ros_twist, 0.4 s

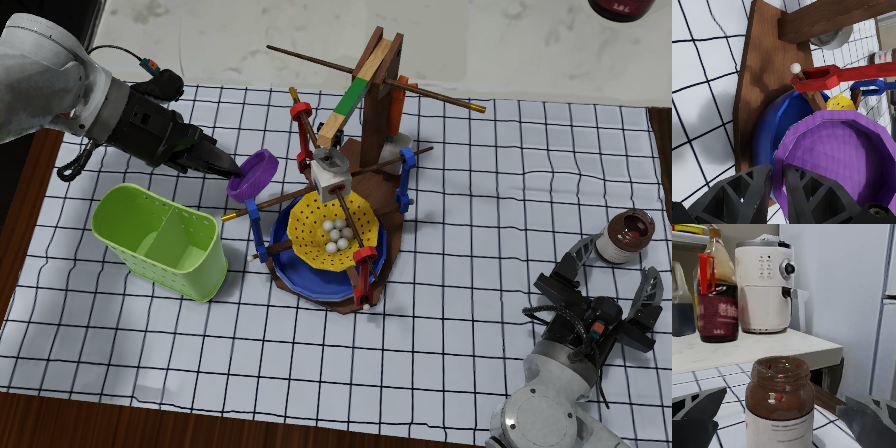R 401 -350 83, 86 -51 0, -51 -86 0, 69. L 463 150 123, -5 -75 -65, -27 -62 74, 6. Camera 88 -12 806, 42 3 -91, 8 -100 0

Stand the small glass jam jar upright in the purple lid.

right_twist: {linear: {x: 0.069, y: -0.039, z: 0.001}, angular: {x: 0.01, y: -0.01, z: -0.07}}
right_gripper: {position: 0.070}
left_twist: {linear: {x: -0.035, y: -0.099, z: -0.010}, angular: {x: 0.13, y: -0.05, z: -0.04}}
left_gripper: {position: 0.000}
